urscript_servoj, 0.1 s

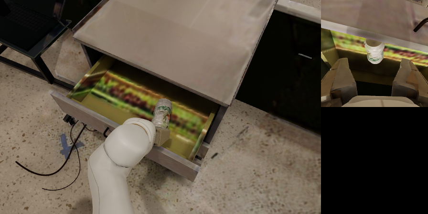R joints 1 2 40 117 -44 33 -121, 529 -64 693, 60 6 -80, -21 97 -9, 87. Camera 279 -222 1330, 45 23 -86, 45 -89 0
servoj([0.0093, 0.0342, 0.6937, 2.0493, -0.7664, 0.5706, -2.1155])
rq_move(119)

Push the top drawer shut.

servoj([0.0127, 0.0331, 0.6921, 2.0498, -0.7651, 0.5687, -2.1148])
rq_move(118)
